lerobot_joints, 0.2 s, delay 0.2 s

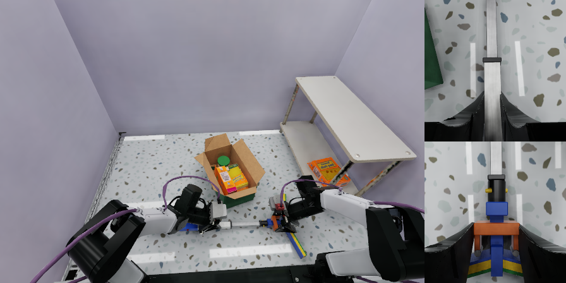R joints 2 80 32 -39 -48 -85, 188 -197 29, 0 74 -67, 100 -3 -3, 52. L joints -38 92 31 14 43 35, 192 28 31, -3 -85 -53, -100 2 2, 19. Camera -89 68 812, 68 -4 -73, -6 -100 0
{"right_j1.pos": 2.4, "right_j2.pos": 80.4, "right_j3.pos": 32.4, "right_j4.pos": -39.5, "right_j5.pos": -48.1, "right_j6.pos": -85.0, "right_grip.pos": 60, "left_j1.pos": -37.9, "left_j2.pos": 91.6, "left_j3.pos": 30.5, "left_j4.pos": 14.2, "left_j5.pos": 43.1, "left_j6.pos": 35.3, "left_grip.pos": 22}

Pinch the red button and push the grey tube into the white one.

{"right_j1.pos": 6.8, "right_j2.pos": 73.7, "right_j3.pos": 31.8, "right_j4.pos": -39.5, "right_j5.pos": -47.4, "right_j6.pos": -78.8, "right_grip.pos": 12, "left_j1.pos": -32.6, "left_j2.pos": 80.7, "left_j3.pos": 26.4, "left_j4.pos": 4.3, "left_j5.pos": 45.9, "left_j6.pos": 40.7, "left_grip.pos": 0}
